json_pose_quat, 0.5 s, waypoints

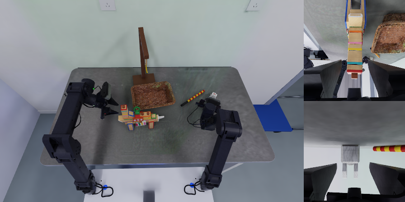R 507 -435 43, 85 -45 -28, 46 89 -1, 61. L 347 163 231, 4 -73 -68, 100 7 -2, 45. Camera -92 -8 955, 56 -2 -83, -3 -100 1
{"right": {"position": [0.507, -0.435, 0.043], "rotation": [0.584, 0.187, 0.776, -0.146], "gripper": 0.061}, "left": {"position": [0.347, 0.163, 0.231], "rotation": [0.284, 0.623, 0.674, -0.278], "gripper": 0.045}}

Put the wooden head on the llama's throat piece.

{"right": {"position": [0.536, -0.459, 0.031], "rotation": [0.589, 0.198, 0.770, -0.146], "gripper": 0.059}, "left": {"rotation": [0.284, 0.623, 0.673, -0.279], "gripper": 0.046}}
